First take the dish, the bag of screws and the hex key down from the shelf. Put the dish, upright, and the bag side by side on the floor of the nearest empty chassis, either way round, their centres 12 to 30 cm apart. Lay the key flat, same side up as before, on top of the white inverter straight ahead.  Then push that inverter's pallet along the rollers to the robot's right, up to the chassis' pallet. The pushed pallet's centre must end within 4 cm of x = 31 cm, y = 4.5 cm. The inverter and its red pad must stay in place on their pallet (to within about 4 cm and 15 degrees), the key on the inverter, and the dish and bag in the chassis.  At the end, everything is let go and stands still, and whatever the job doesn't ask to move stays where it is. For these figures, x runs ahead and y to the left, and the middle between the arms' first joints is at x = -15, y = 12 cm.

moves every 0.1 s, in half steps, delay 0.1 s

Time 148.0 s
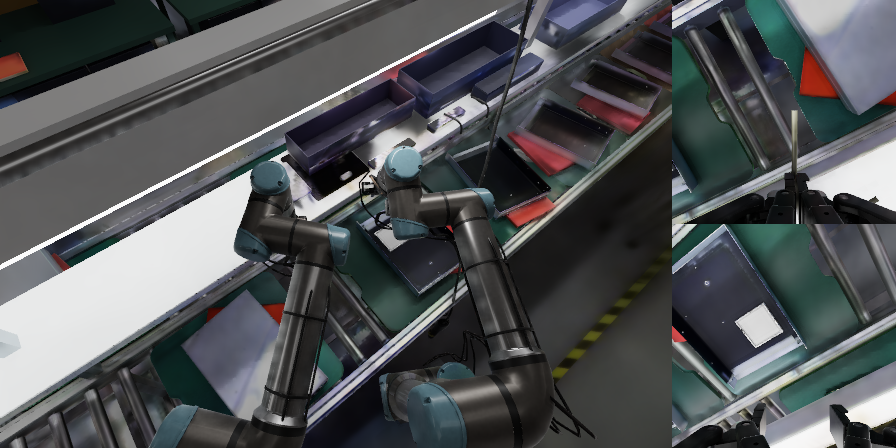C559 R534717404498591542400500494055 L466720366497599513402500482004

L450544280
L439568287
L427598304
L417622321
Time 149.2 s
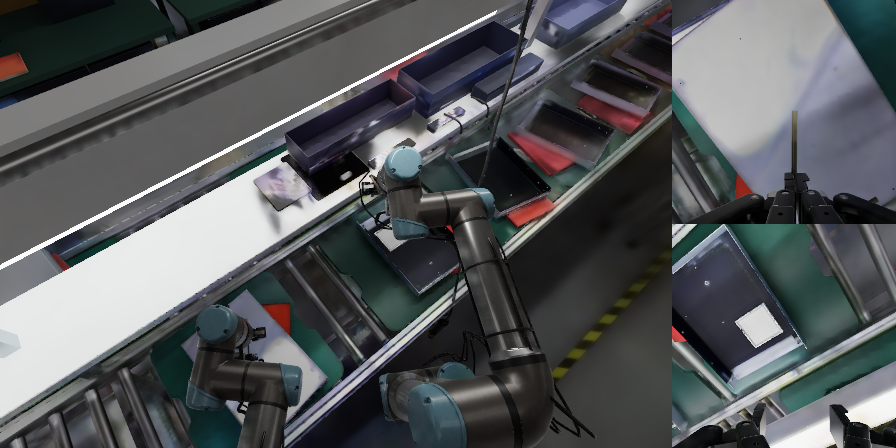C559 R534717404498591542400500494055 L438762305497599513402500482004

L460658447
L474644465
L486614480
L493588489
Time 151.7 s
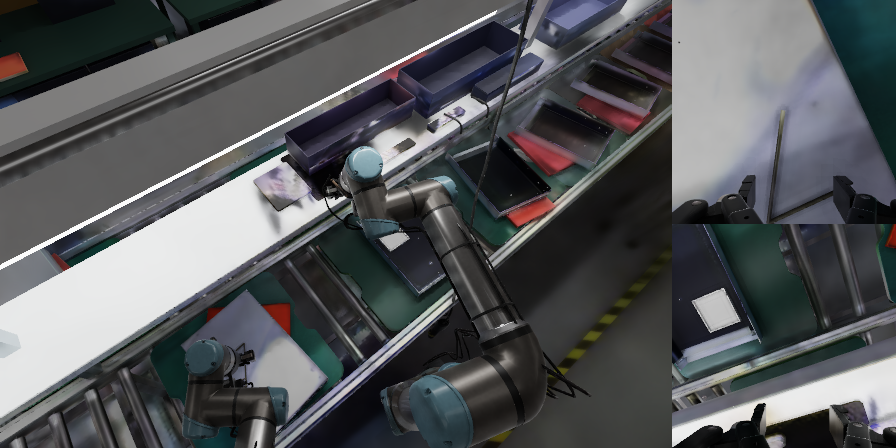C559 R504717403488591541404500472055 L426782294497599512407501464074

R275514561500456500500 L363490417495374491507
R283518583500458500500 L357496414495368491500
R296522608500464500500 L355500412495366491500
R307526628500466500500 L355502412495366489500
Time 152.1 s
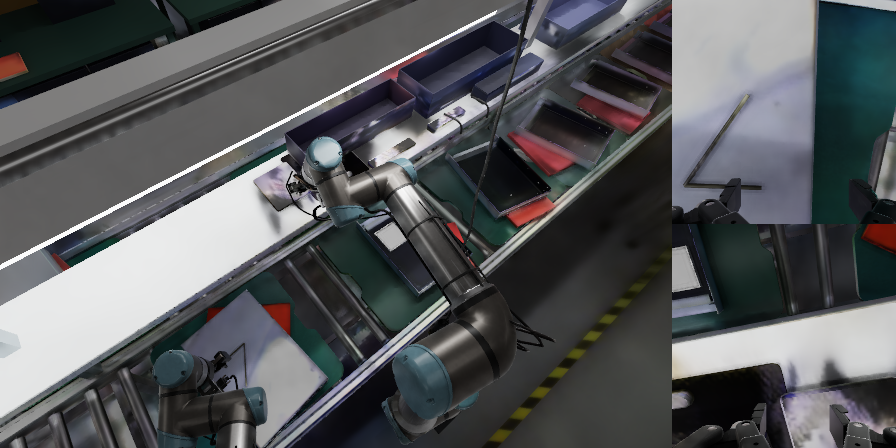C559 R477718410481591538411500454055 L410780284495600508436503423087

R326530642500472500500 L355508412493366489500
R341532648500474500500 L357514412493366489500
R367530637500480500500 L361540413495366489500
R386528623500482500500 L365564415495366491500
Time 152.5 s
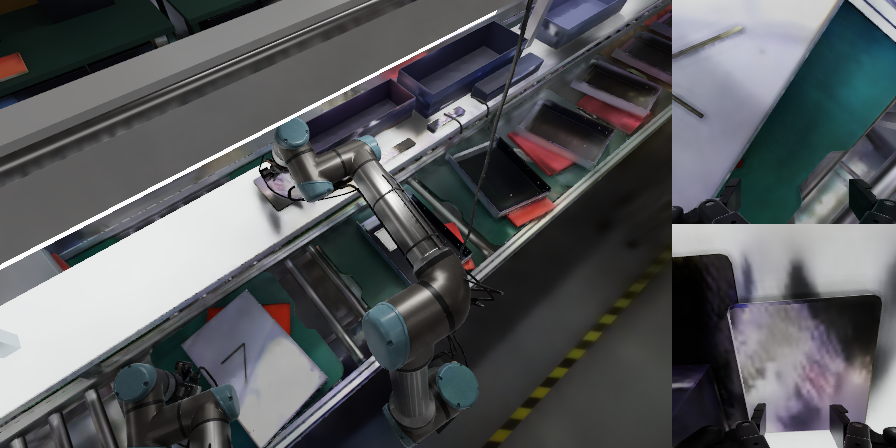C559 R455721427476591535418500443055 L393781274497600503487502401087

R414522594500488500500 L386604426497380494500
R437518571500490500500 L405634438498392496500
R459512543 L431644453498414496500
R475508525 L452646464498432498500
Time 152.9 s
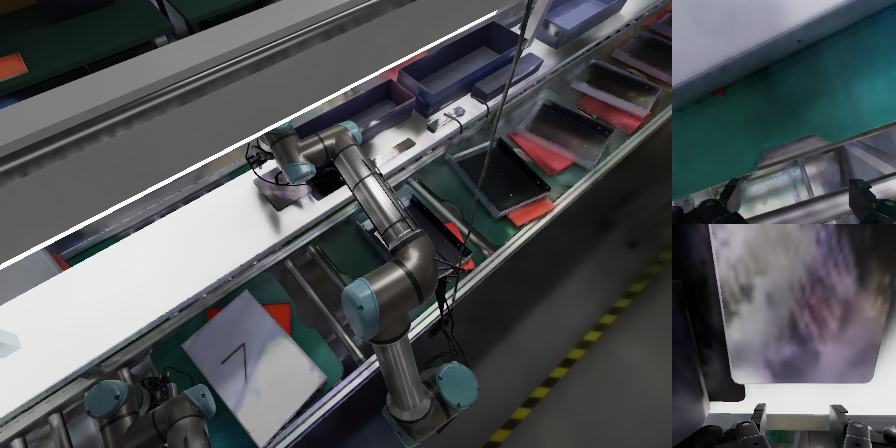C559 R444723439474590534421500439055 L378792265499600500538501408087

R486506512 L469620474500452498500
R493504505 L480594481500466500500
R496502502 L489562489500480500500
L495538493500488500500
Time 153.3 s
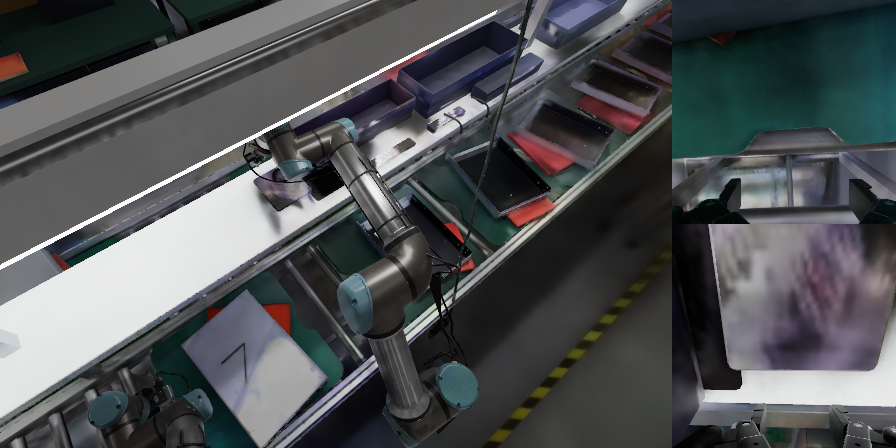C559 R442724441474590533422500438055 L373806261500600500558500419087

L497520496500494500500
L498512498
L500506498
L500504498
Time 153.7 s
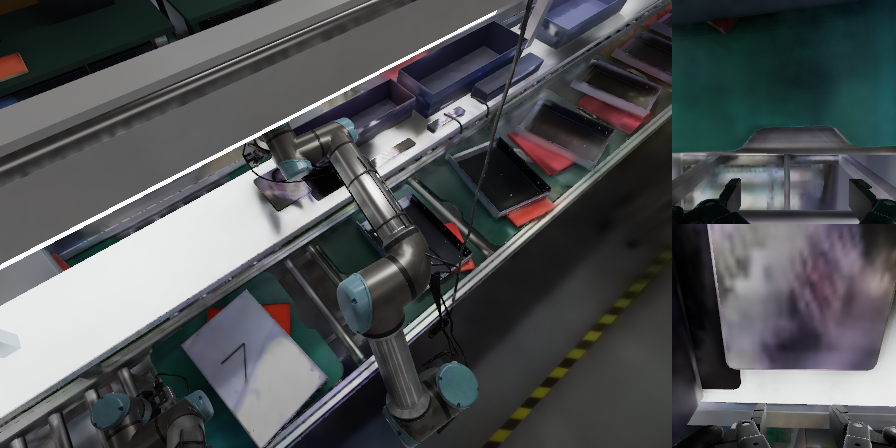C559 R442724441474590533422500438055 L373809261500600500561500421087

hold
hold
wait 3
R505510495
R508518487
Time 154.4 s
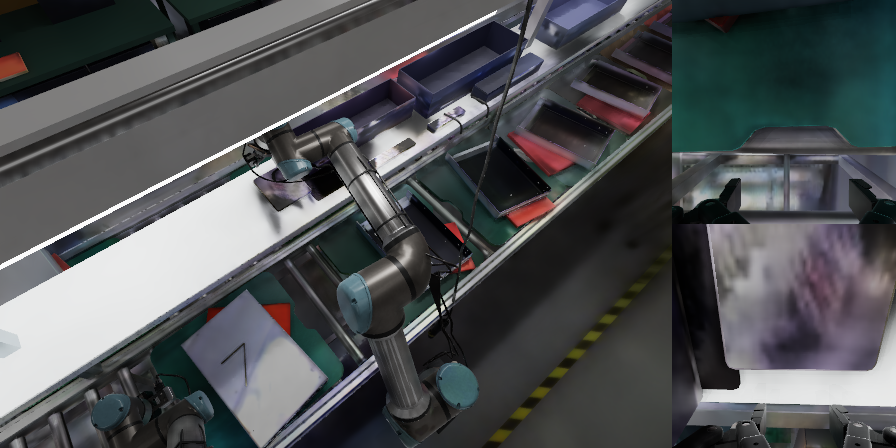C559 R441724441474591533422500437055 L373810261500600500562500421087

R508528487
R508532487
R512528481
R517522476
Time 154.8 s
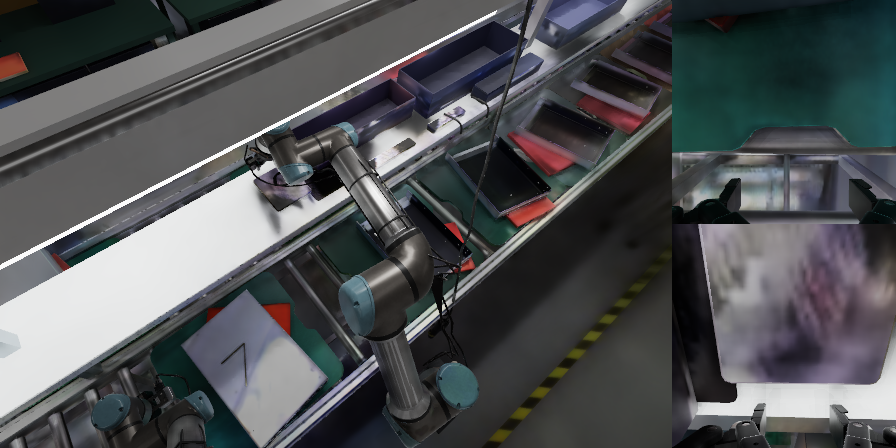C559 R442728440474591533422500437055 L373810261500600500562500421087

R531512457
R545506443
R559502427
R568500418
